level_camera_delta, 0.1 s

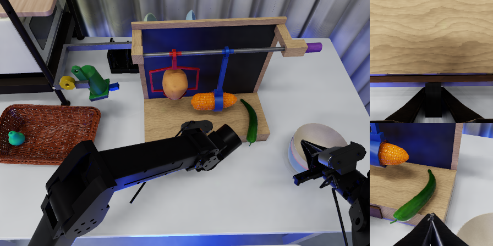R 294 514 281, -33 35 88, 94 0 35, 0. L 51 674 354, -6 82 57, 100 0 10, 12. Camera 699, 2 84 55, 100 -3 0

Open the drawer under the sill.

R500500500 L501503487499501500488
